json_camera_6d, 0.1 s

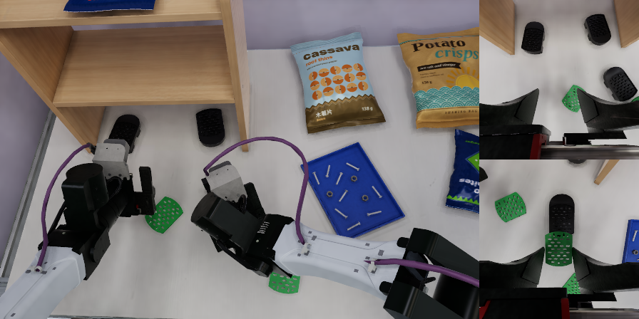R -11 127 827, -23 -21 95, 90 -41 12, 60. L -228 61 857, 11 -45 89, 99 4 -10, 83. Camera 852, -8 -46 -88
{"right": {"position": [-0.011, 0.127, 0.827], "rotation": [-0.362, -0.887, -0.286, 0.904, -0.409, 0.125], "gripper": 0.060}, "left": {"position": [-0.228, 0.061, 0.857], "rotation": [-0.011, -0.891, -0.453, 0.994, 0.040, -0.104], "gripper": 0.083}}

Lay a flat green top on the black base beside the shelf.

{"right": {"position": [-0.023, 0.093, 0.846], "rotation": [-0.357, -0.886, -0.298, 0.902, -0.409, 0.137], "gripper": 0.019}, "left": {"position": [-0.228, 0.062, 0.857], "rotation": [-0.011, -0.892, -0.451, 0.994, 0.040, -0.104], "gripper": 0.083}}
